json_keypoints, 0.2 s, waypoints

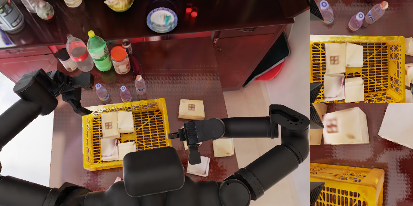R 296 -155 150, 24 10 -96, -9 99 8, 93. L 433 238 332, 0 -34 -94, -100 0 0, 103. Camera 17 -20 1313, 37 -2 -93, -9 -100 -2
{"right": {"points": [266.3, -166.6, 265.6, 300.6, -210.9, 145.3, 290.6, -98.6, 154.3]}, "left": {"points": [433.5, 278.6, 444.5, 371.8, 238.1, 331.6, 494.8, 237.6, 331.6]}}

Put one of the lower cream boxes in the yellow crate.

{"right": {"points": [263.6, -191.9, 258.1, 303.9, -240.2, 141.4, 293.6, -128.1, 145.8]}, "left": {"points": [433.7, 278.7, 444.5, 372.2, 238.2, 331.6, 494.8, 237.7, 331.6]}}
